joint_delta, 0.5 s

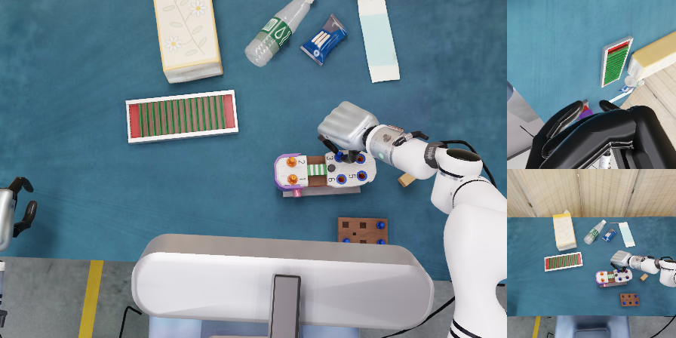R joints 90 -68 -30 -77 -95 35 43, 432 -167 126, -52 12 -85, 66 69 -30, 12, tips -20 105 107, -41 117 136, -43 79 92, -54 79 74, -68 84 61. L joints -11 -69 8 -91 79 95 7, 320 420 187, 42 -61 -67, 88 9 47, 17, tips 28 98 114, 53 115 133, 49 78 87, 63 78 74, 72 83 55. Camera 209 1 1117, 19 1 -98, 3 -100 0

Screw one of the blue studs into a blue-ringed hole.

R549471460542437488607488t500500500i500500500r500500500 L500500500500500500500501t500500499i500500500r500500500
